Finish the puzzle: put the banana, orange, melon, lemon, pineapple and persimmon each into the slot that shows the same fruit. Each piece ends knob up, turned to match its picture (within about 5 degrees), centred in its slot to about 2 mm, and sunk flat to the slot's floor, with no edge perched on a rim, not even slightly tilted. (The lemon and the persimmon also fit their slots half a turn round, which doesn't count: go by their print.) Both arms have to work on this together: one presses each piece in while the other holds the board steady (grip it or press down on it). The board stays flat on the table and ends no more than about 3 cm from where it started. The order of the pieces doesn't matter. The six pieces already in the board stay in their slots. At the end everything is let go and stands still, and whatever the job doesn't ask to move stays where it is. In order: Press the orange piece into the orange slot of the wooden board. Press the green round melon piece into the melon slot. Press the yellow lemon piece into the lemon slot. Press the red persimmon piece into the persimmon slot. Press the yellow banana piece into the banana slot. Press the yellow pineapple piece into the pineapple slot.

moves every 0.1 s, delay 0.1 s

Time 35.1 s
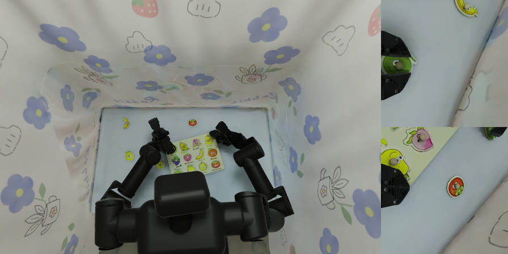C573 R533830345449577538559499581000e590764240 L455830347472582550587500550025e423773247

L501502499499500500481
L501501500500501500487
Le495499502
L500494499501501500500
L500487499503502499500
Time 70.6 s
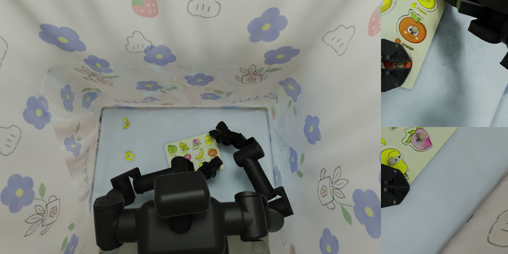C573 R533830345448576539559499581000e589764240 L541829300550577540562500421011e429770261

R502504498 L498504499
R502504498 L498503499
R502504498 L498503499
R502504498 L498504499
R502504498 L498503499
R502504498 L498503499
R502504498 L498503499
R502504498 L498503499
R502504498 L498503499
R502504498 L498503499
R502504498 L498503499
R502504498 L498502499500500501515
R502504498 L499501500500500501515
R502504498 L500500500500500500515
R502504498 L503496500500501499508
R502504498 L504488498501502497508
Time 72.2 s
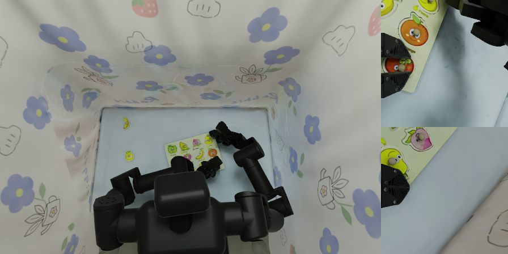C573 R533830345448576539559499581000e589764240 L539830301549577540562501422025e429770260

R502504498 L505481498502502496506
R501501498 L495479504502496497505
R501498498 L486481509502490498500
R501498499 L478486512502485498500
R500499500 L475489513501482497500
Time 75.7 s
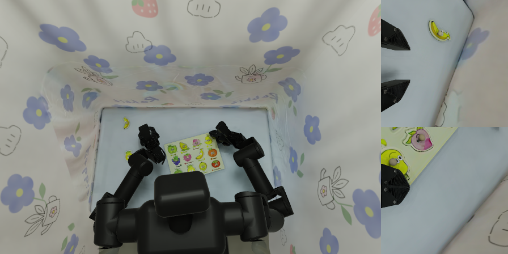C573 R533830345449577538559500580000e589764240 L435822349463568564587500550050e414772235

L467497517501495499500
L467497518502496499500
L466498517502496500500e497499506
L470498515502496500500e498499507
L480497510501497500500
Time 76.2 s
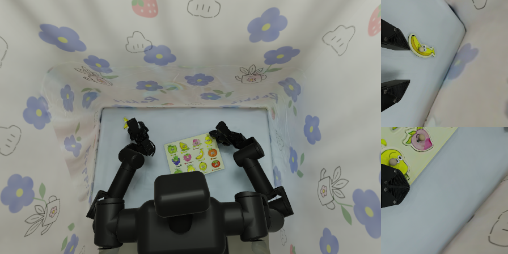C573 R533830345449577538559500580000e589764240 L421823355460568562584500555050e412771238

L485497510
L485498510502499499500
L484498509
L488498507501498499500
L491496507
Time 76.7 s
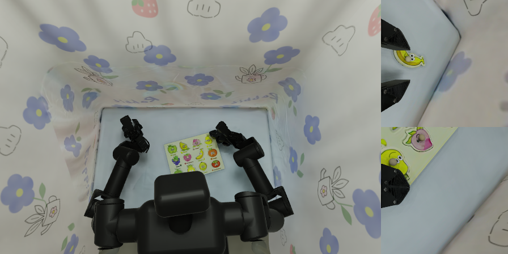C573 R533830345449577538559500580000e589764240 L414824358459568561583499556050e410770240

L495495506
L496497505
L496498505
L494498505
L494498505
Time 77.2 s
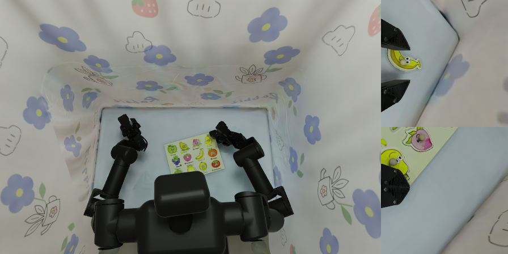C573 R533830345449577538559500580000e589764240 L411825360459568561583499556050e410770241

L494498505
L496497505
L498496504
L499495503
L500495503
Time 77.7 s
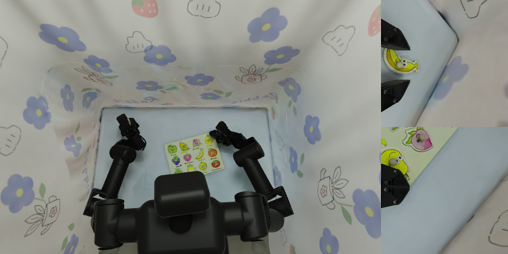C573 R533830345449577538559500580000e589764240 L410826360459568561582499557050e409770242

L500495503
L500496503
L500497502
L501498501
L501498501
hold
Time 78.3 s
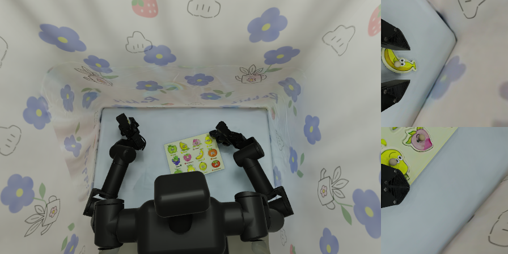C573 R533830345449577538559500580000e589764240 L410825361459567561582498557050e409770242

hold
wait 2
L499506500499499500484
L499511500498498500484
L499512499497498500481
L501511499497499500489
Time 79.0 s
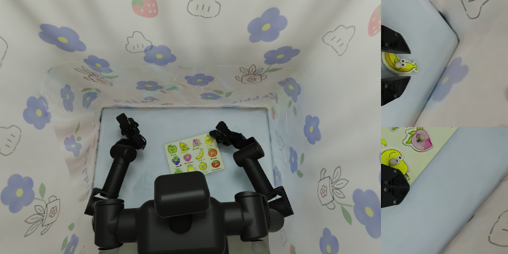C573 R533830345449577538559500580000e589764240 L409828361458569559581499559034e410770243

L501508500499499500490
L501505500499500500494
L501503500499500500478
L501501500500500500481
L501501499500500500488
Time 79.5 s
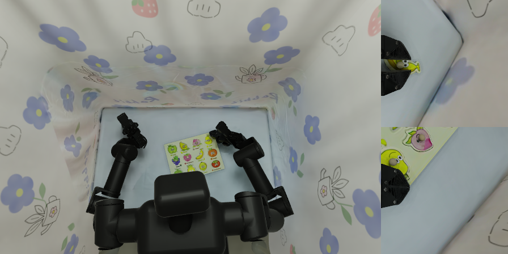C573 R533830345449577538559500580000e589764240 L409830361457570558580500560010e411770244

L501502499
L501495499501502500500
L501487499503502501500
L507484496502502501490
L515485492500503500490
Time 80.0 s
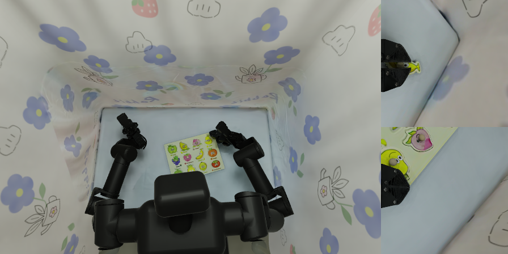C573 R533830345449577538559500580000e589764240 L412825360458568560582499557010e411770242

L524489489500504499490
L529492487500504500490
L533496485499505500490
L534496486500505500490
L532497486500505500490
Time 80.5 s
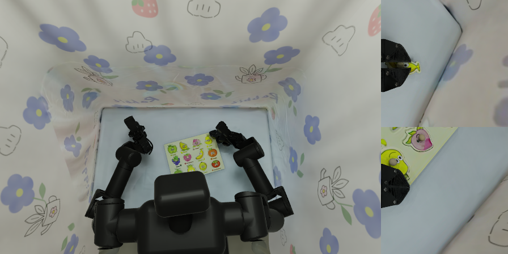C573 R533830345449577538559500580000e589764240 L426820354463568563586499551010e412771238

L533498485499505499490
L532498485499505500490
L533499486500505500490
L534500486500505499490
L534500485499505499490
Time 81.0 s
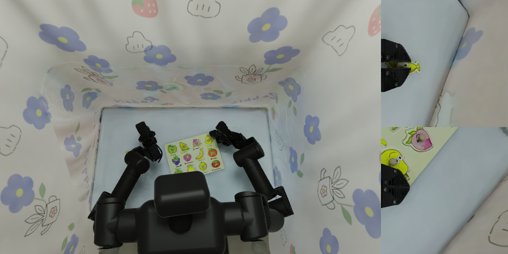C573 R533830345449577538559500580000e589764240 L440819348468568566590499544011e415772234

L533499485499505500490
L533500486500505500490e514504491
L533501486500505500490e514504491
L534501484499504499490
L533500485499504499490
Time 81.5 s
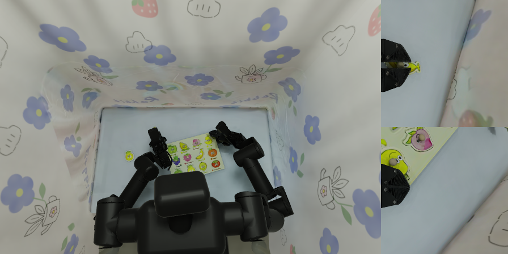C573 R533830345449577538559500580000e589764240 L456819340474569568593499537011e421774231

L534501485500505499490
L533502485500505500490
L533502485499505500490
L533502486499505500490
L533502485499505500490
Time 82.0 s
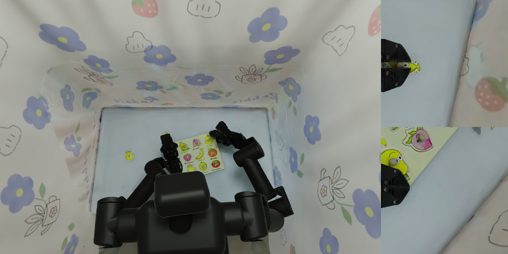C573 R533830345449577538559500580000e589764240 L473819334480569570596499529011e426775229

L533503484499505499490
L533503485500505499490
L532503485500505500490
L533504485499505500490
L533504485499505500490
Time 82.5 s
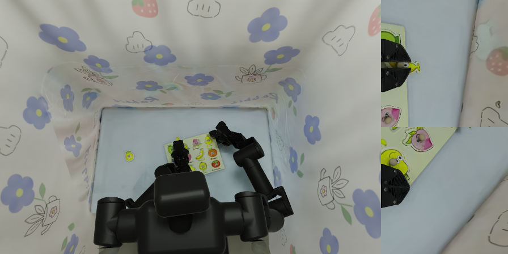C573 R533830345449577538559500580000e589764240 L489820326486569571598499521011e432775227

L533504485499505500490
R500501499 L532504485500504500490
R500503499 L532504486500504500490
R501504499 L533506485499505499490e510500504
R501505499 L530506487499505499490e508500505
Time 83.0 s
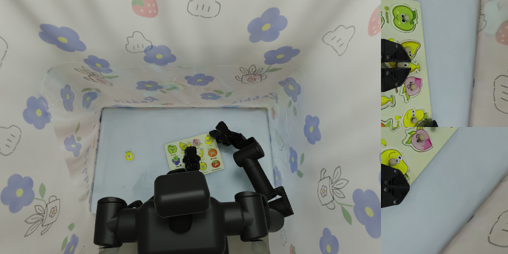C573 R533830345449577538559499581000e589764240 L505822319492570571599498513011e438776227

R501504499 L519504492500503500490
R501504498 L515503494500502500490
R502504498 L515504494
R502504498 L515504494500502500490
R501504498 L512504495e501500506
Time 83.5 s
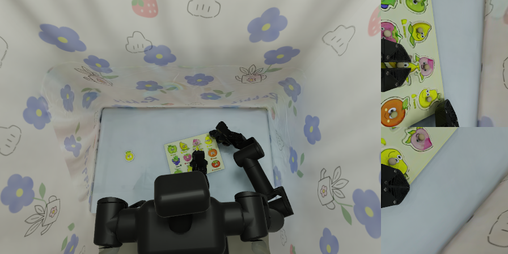C573 R533830345448576539559499581000e589764240 L514824314495570571600498509011e442776228

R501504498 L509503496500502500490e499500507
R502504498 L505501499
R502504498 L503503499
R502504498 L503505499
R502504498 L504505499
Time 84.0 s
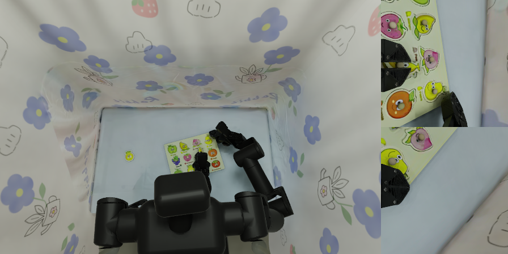C573 R533830345448576539559499581000e589764240 L516826314496570571600499507010e443776229

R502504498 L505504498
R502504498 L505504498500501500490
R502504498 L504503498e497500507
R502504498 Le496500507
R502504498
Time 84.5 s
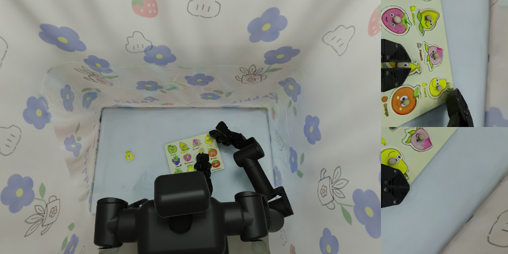C573 R533830345448576539559499581000e589764240 L518827313497570571600498506010e443776230

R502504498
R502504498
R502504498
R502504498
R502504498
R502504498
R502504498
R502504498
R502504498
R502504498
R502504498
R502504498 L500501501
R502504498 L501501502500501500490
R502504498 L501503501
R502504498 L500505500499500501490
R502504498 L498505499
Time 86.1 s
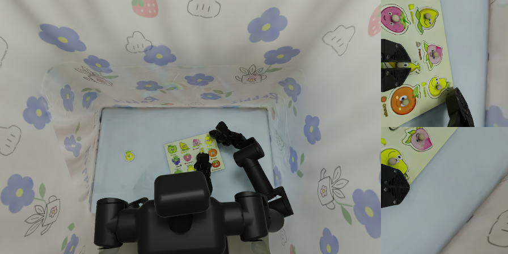C573 R533830345448576539559499581000e589764240 L518828313497570571600499505010e443776232

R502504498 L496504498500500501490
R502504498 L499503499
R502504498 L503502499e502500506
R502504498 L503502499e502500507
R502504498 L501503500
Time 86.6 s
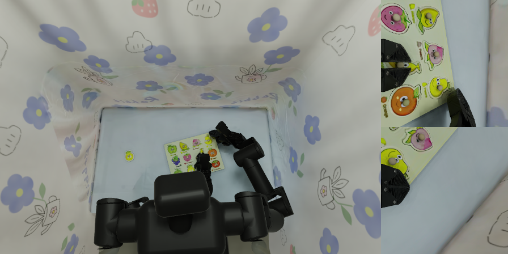C573 R533830345448576539559499581000e589764240 L518829313496570571600500506010e443776232

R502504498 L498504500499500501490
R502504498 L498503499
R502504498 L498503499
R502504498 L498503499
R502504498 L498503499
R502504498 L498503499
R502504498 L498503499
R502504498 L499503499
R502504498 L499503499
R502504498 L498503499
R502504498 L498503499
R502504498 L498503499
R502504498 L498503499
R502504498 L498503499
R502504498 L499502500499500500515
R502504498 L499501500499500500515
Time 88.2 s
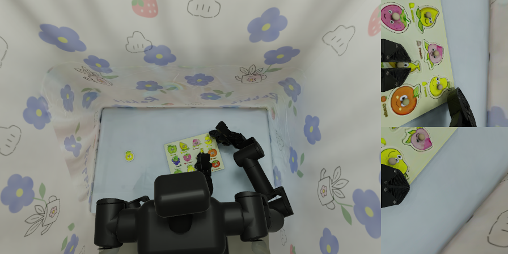C573 R533830345448576539559499581000e589764240 L518829313496571571600500506012e443776233

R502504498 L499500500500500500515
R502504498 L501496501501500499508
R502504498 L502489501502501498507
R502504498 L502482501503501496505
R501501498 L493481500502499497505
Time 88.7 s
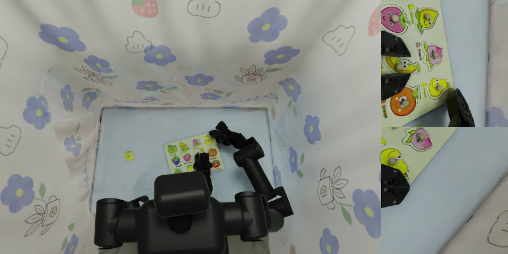C573 R533830345448576539559499581000e589764240 L518826314497570572600498505029e441776233

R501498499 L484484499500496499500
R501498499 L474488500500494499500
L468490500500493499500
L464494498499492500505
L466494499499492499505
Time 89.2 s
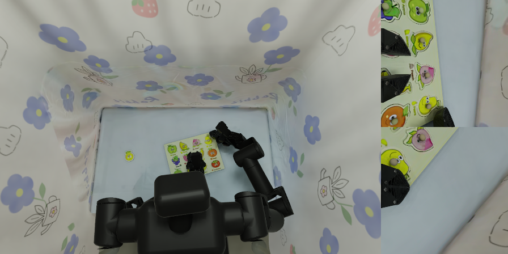C573 R533830345449577538560500580000e589764240 L502821313490571570599498517034e433776229

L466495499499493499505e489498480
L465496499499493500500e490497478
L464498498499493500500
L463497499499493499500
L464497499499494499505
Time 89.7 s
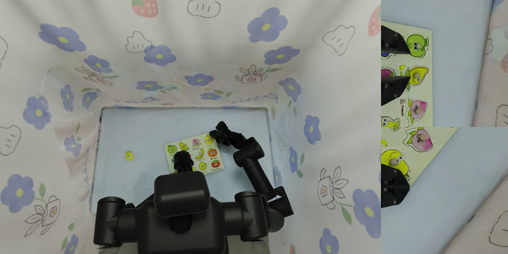C573 R533830345449577538559500580000e589764240 L486820313483572567596498527038e427774222

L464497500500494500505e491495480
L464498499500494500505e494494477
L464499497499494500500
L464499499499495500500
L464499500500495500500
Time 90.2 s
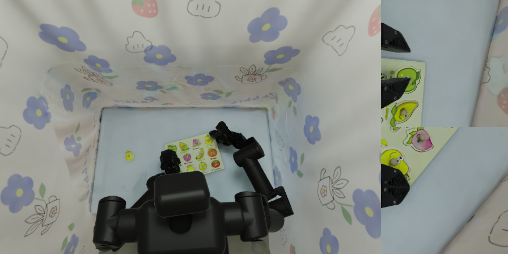C573 R533830345449577538559500580000e589764240 L468820313476573564593499536043e420771215

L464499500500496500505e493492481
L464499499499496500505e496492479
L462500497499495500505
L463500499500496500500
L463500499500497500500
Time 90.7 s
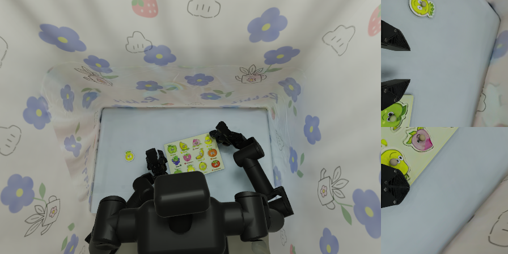C573 R533830345449577538559500580000e589764240 L449820313472574561591500542048e413767208

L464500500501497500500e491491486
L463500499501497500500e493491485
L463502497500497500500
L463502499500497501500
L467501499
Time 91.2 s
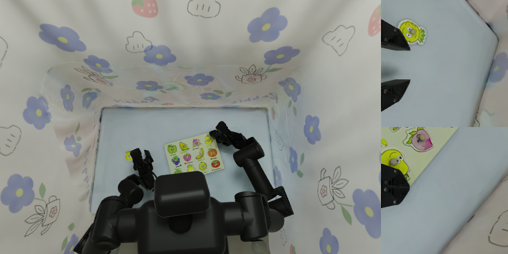C573 R533830345449577538559500580000e589764240 L430822313470574560589499546049e406762203

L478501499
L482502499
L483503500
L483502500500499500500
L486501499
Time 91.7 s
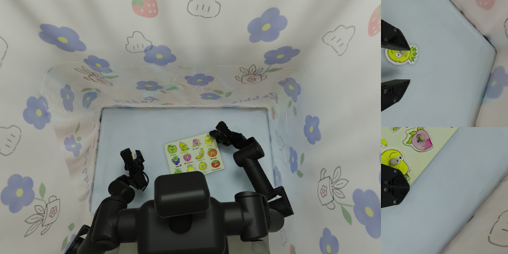C573 R533830345449577538559500580000e589764240 L421823313469574559588500547049e401759202

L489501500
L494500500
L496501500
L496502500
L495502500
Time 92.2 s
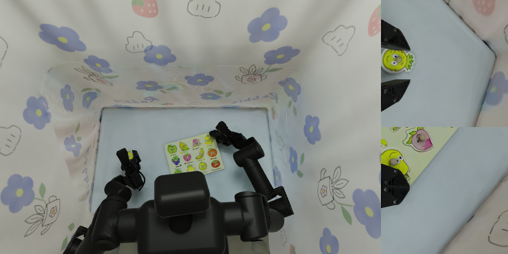C573 R533830345449577538559500580000e589764240 L418824313469574559588500547049e399757202

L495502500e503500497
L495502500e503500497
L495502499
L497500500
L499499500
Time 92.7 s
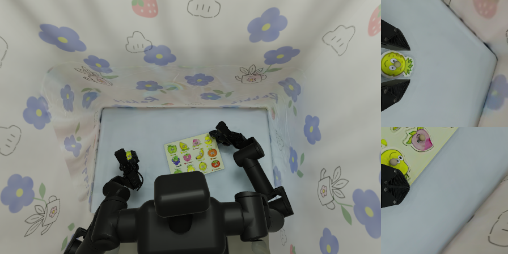C573 R533830345449577538559500580000e589764240 L415825313469575559588500547049e400757201

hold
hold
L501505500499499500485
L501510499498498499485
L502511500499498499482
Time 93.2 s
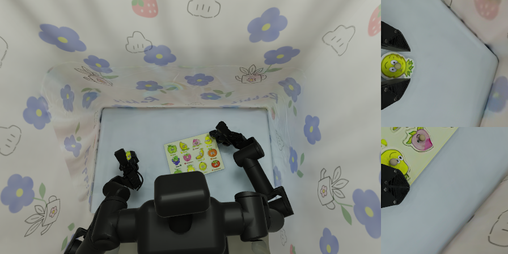C573 R533830345449577538559500580000e589764240 L415827312468576557588500548038e400758201

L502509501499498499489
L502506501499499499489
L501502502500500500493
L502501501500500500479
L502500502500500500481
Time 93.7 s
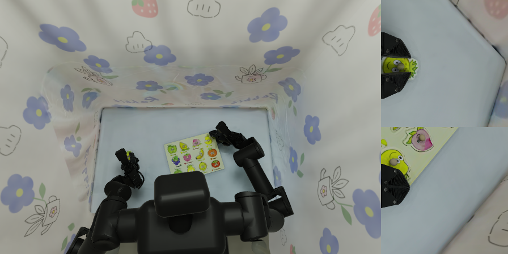C573 R533830345449577538559500580000e589764240 L415830312468577555587500550018e402759202

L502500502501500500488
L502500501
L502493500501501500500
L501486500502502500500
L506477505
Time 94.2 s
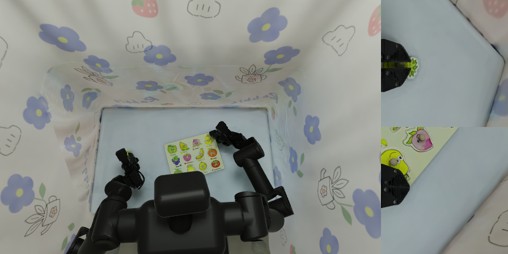C573 R533830345449577538559500580000e589764240 L416828313468576557587500549011e402760203

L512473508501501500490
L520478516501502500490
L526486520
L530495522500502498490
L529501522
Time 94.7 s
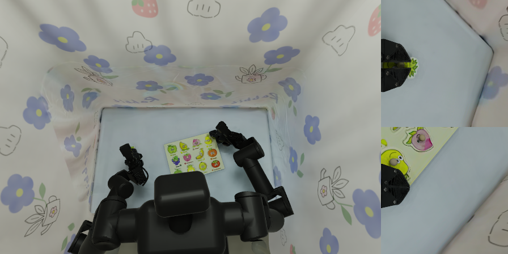C573 R533830345449577538559500580000e589764240 L425820319470576557588500547011e404763208

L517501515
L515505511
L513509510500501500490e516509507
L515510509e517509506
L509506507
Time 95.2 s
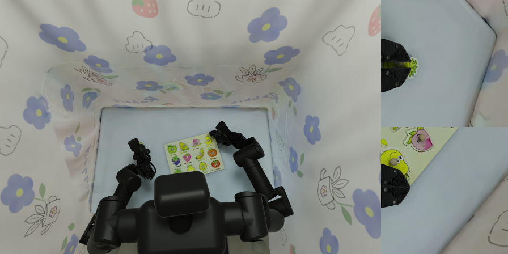C573 R533830345449577538559500580000e589764240 L433824324471577557589500546011e411768214

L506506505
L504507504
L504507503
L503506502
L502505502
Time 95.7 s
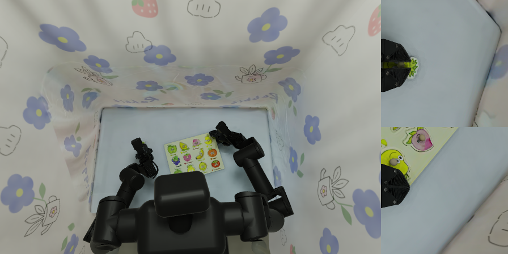C573 R533830345449577538559500580000e589764240 L434828325471577557589500546011e413769215

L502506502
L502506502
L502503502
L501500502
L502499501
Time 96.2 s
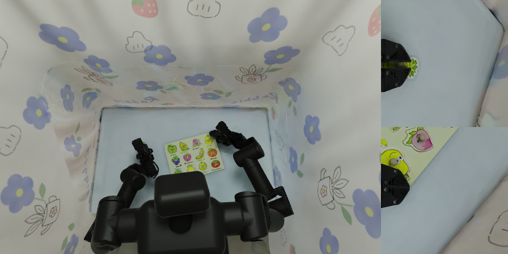C573 R533830345449577538559500580000e589764240 L434830326471577557589500546011e414770215

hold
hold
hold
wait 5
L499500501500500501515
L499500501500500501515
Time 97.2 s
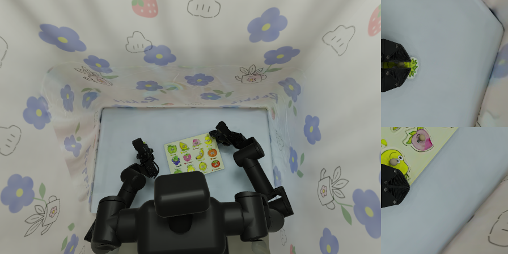C573 R533830345449577538559500580000e589764240 L435830326471576558589500545016e414770215

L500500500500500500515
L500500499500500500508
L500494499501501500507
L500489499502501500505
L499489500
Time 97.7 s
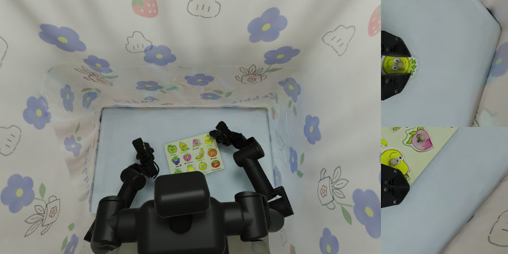C573 R533830345449577538559500580000e589764240 L435828326471575559590499545029e413770215

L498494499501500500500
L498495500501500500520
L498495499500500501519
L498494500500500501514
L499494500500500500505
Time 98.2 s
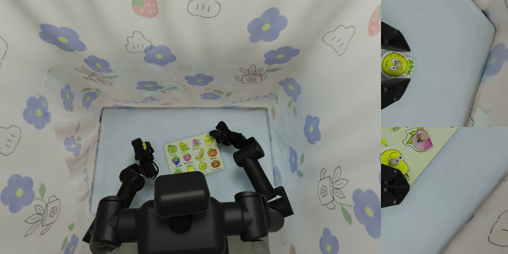C573 R533830345449577538559500580000e589764240 L435824326471575560590499544049e412769214

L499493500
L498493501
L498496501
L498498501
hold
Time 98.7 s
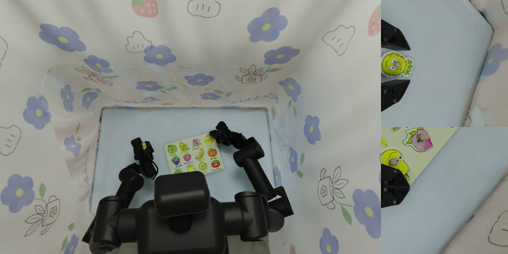C573 R533830345449577538559500580000e589764240 L435823326472575560590499544049e412769214

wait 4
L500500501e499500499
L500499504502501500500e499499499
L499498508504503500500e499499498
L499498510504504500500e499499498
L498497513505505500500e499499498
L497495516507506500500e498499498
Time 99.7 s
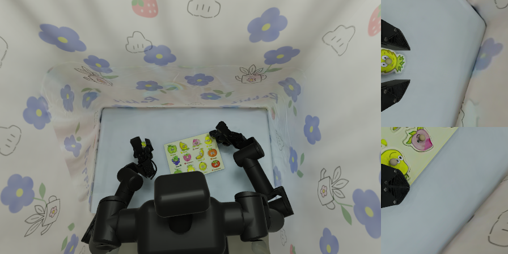C573 R533830345449577538559500580000e589764240 L435820331476570567592495539049e411769214

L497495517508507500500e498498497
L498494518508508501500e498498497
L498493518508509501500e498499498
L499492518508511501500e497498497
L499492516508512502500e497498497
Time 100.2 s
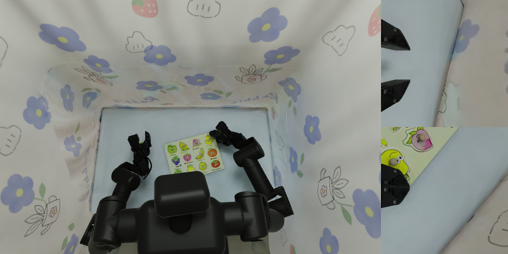C573 R533830345449577538559500580000e589764240 L436816342489558580597490521049e410768213

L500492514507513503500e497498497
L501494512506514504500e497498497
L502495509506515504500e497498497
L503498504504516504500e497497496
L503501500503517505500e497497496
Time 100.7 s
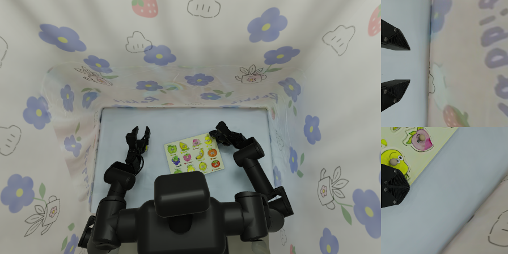C573 R533830345449577538559500580000e589764240 L438811348513547587599496488049e409767212

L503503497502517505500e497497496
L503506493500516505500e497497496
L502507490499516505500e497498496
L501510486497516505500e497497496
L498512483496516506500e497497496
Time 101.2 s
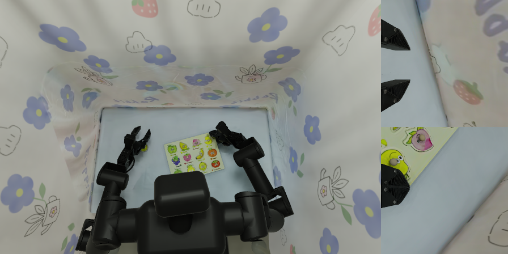C573 R533830345449577538559500580000e589764240 L441813345533549581592504460049e407766210

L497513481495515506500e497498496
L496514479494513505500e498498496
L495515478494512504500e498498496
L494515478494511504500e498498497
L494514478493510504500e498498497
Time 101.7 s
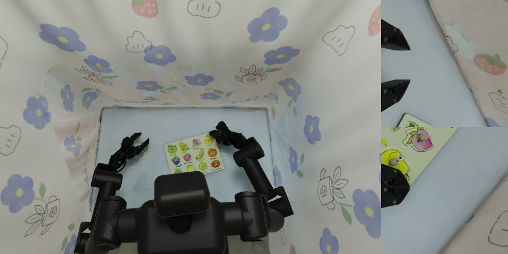C573 R533830345449577538559500580000e589764240 L439820334547560565578506438049e406765209

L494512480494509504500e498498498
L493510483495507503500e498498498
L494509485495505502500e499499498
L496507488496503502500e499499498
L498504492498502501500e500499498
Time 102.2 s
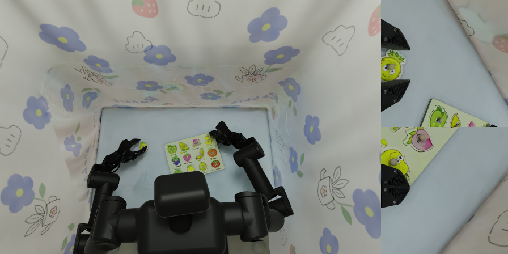C573 R533830345449577538559500580000e589764240 L437824326551567554570504428049e405764209

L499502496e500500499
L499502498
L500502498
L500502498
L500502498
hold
